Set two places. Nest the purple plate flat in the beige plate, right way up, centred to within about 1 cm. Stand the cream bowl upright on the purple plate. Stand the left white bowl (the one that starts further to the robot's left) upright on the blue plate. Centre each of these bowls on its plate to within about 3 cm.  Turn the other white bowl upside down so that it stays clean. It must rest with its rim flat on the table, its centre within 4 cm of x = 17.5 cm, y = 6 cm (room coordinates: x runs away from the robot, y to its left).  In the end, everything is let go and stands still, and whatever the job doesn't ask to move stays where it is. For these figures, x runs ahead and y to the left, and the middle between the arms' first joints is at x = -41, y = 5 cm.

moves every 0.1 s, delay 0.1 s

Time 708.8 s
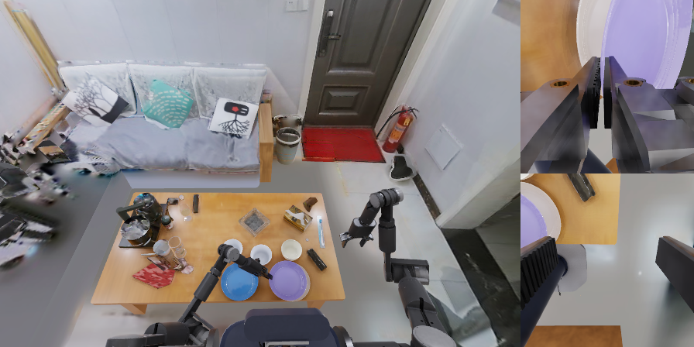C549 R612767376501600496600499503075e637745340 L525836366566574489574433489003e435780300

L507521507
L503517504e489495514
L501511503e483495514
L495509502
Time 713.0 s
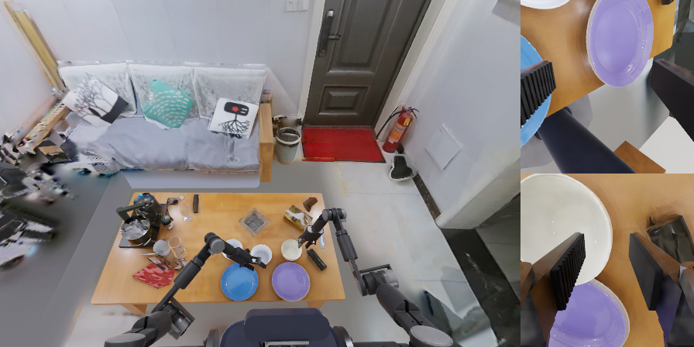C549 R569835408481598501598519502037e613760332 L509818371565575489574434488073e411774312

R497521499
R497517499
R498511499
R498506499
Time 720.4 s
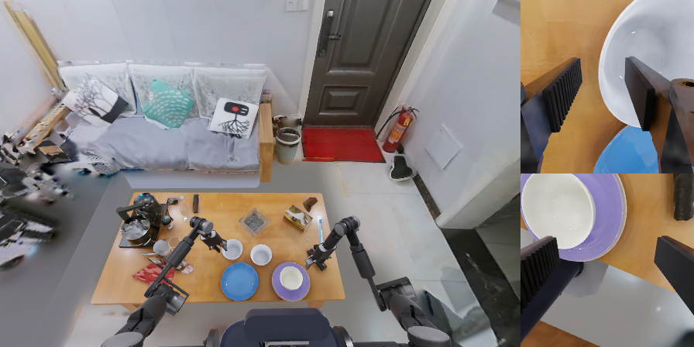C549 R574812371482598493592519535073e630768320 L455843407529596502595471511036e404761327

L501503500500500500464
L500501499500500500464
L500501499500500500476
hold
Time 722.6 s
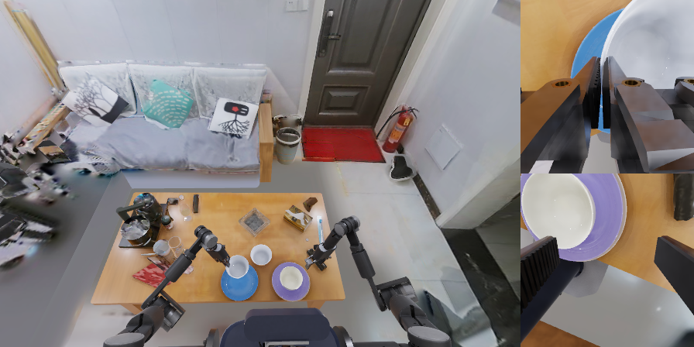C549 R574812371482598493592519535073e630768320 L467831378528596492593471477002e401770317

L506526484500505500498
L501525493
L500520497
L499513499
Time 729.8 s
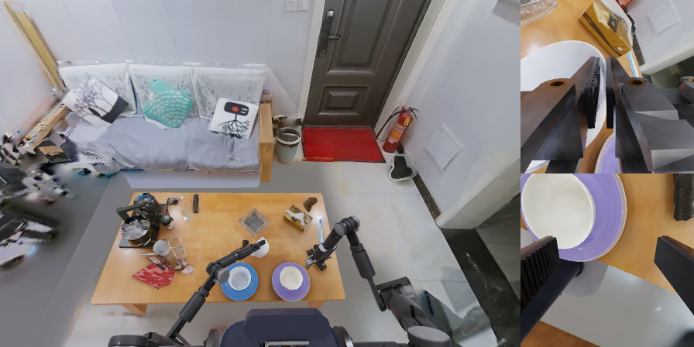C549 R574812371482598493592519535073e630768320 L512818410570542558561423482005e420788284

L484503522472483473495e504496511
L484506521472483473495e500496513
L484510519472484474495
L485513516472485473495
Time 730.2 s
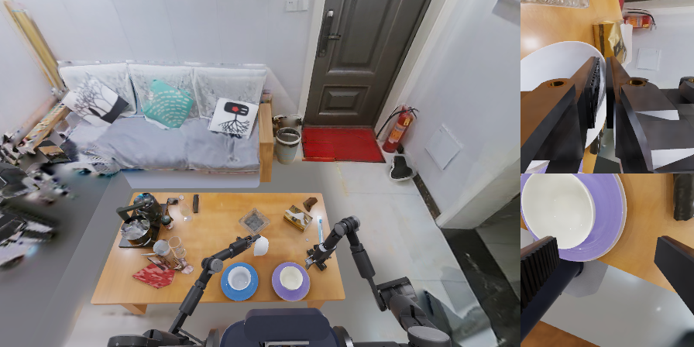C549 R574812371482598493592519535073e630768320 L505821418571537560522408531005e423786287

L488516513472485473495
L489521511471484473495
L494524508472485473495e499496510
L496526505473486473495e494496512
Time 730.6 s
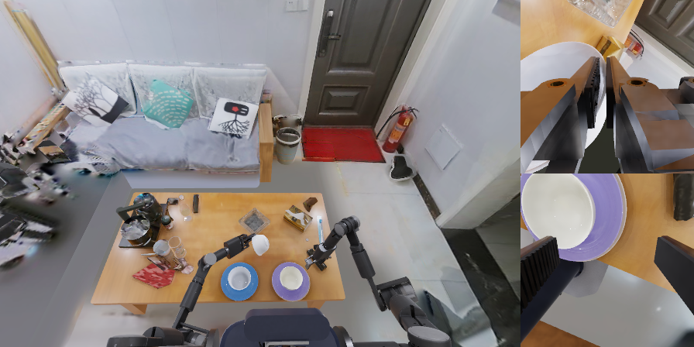C549 R574812371482598493592519535073e630768320 L500829423572533561475430567005e427785291

L495529502477490479495
L498526502481492483495
L500520502488494489495
L500515501494496493495
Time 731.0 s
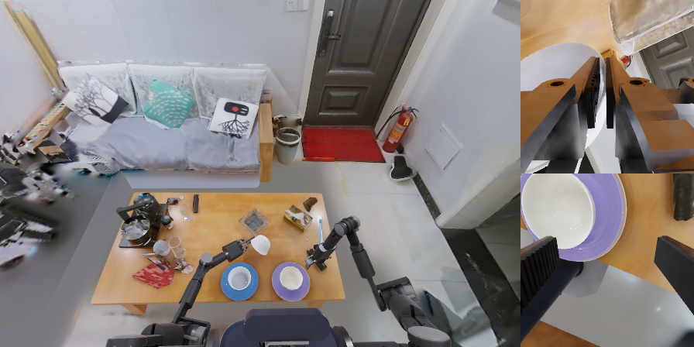C549 R574812371482598493592519535073e630768320 L499841424572531562448464578005e426783295

L500511500497499497495e493497509
L500508501e490497509
L500506500
L499503501
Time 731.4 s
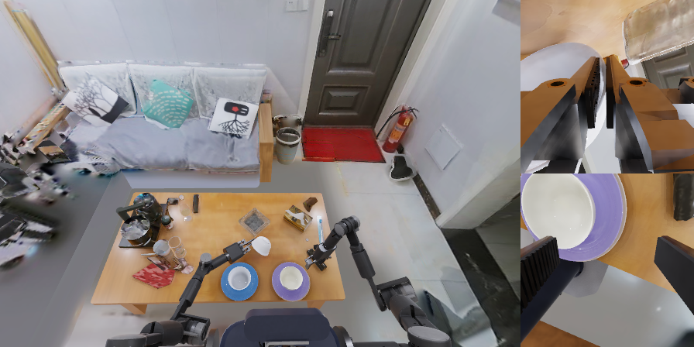C549 R574812371482598493592519535073e630768320 L500845423573530562446470578005e425782298

hold
hold
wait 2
L500501500500500500514
L500501500500500500508
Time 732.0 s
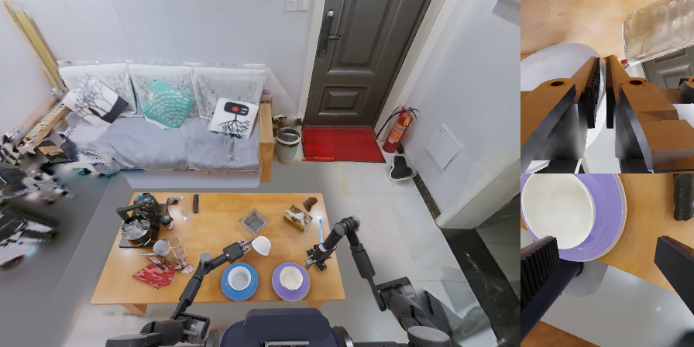C549 R574812371482598493592519535073e630768320 L500845424573530562446470578005e425781299

L500500500500500500506
hold
hold
hold
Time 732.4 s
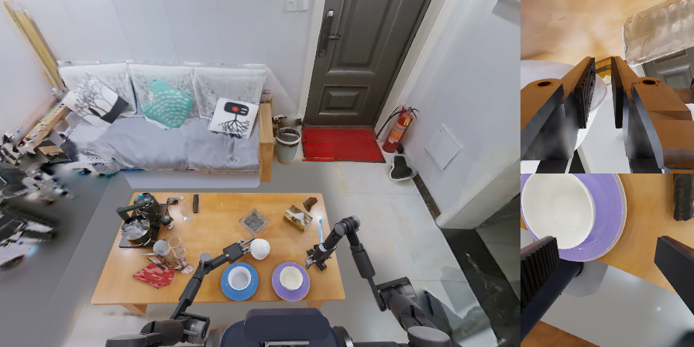C549 R574812371482598493592519535073e630768320 L500846423573530562446470578013e425781299

L500502500499502501500
L500504499498504503500
L500507499497508506500
L500508499496511507500
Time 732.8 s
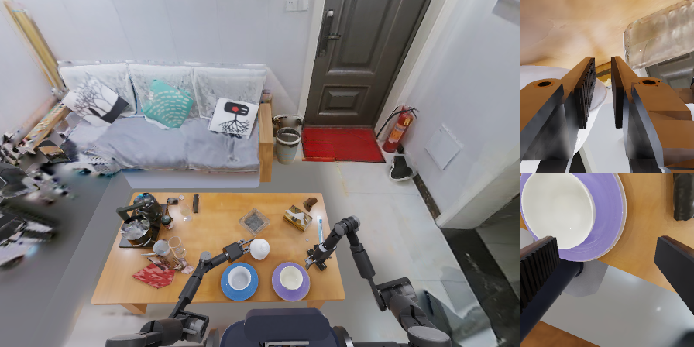C549 R574812371482598493592519535073e630768320 L499847423574534558450470581013e424780302

L498508501496511508500
L498508502496511508500
L498506501495510509500e489478533
L496502502495508510500e489480528
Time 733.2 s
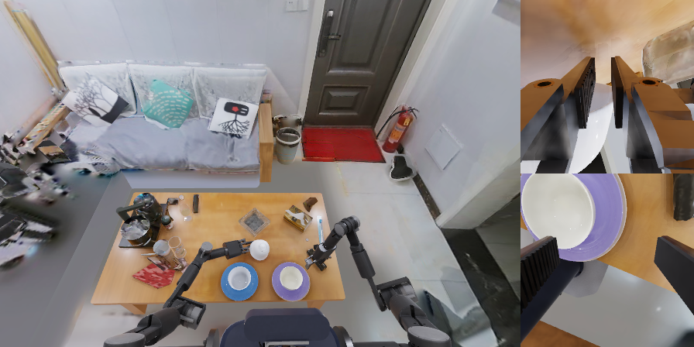C549 R574812371482598493592519535073e630768320 L500852422578546543467472590013e419773314

L493502499496507513500
L493501499496505513500
L491500497496505514500
L488499496495503514500
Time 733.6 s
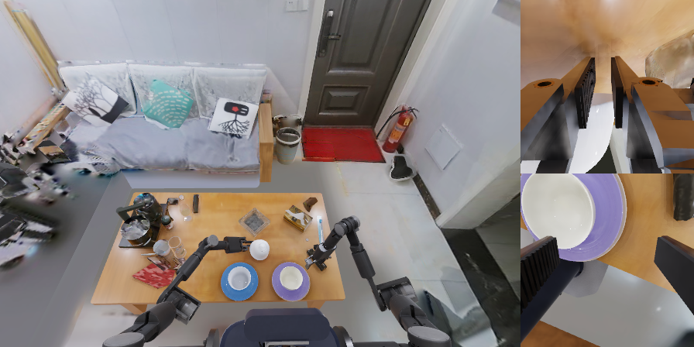C549 R574812371482598493592519535073e630768320 L497853421572562532479475595013e415768321

L484494494496502512500
L482491493497502511500
L484478493499501507500
L488466492
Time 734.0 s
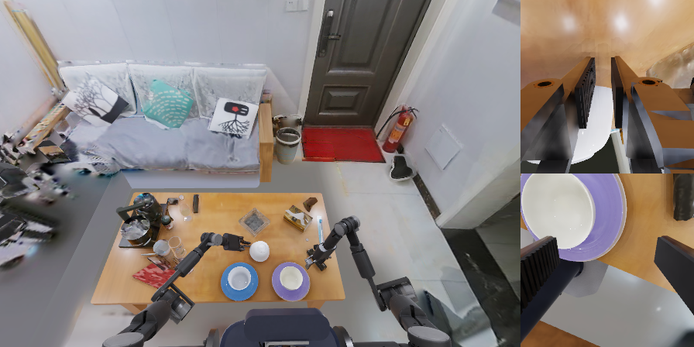C549 R574812371482598493592519535073e630768320 L491849418561575526485479597013e409766323

L487457490501500500540
L484452488500500500540
L487462492500501500540e487503492
L491475496501501501532e495503494
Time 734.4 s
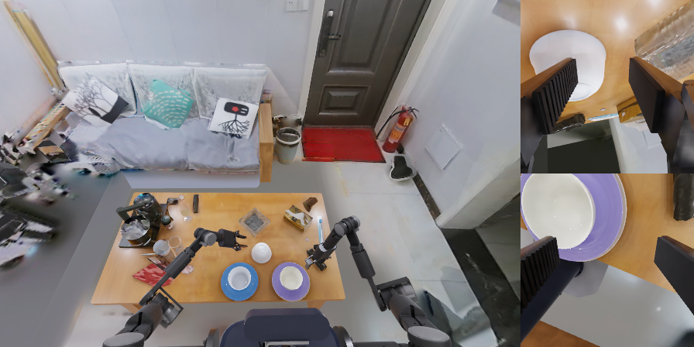C549 R574812371482598493592519535073e630768320 L486831414560576526485479597048e400767320

L498487498501500500520
L500496499501500500510
hold
hold
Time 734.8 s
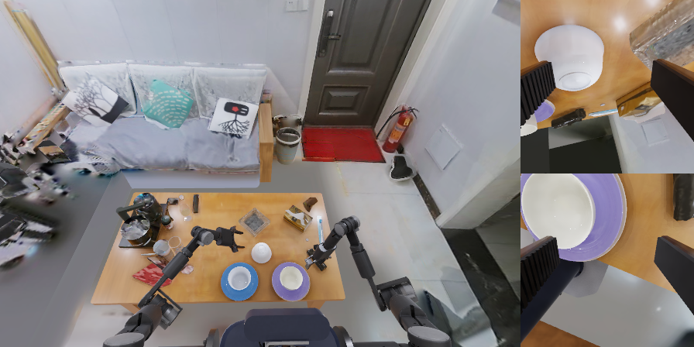C549 R574812371482598493592519535073e630768320 L485827414560576526485478596073e398767318

hold
hold
hold
hold
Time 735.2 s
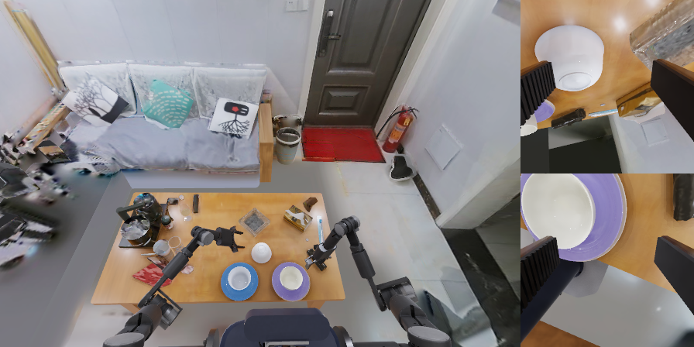C549 R574812371482598493592519535073e630768320 L485827414560576526485478596073e398767318

hold
hold
hold
hold
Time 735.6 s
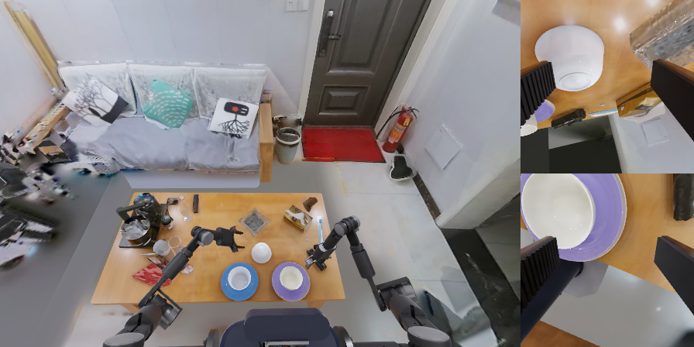C549 R574812371482598493592519535073e630768320 L485827413560576526485478596073e398768318

hold
hold
hold
hold
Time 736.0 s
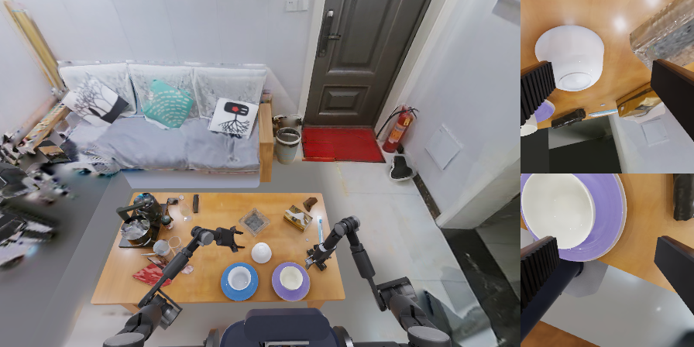C549 R574812371482598493592519535073e630768320 L485827413560576526485478596073e398768318

done
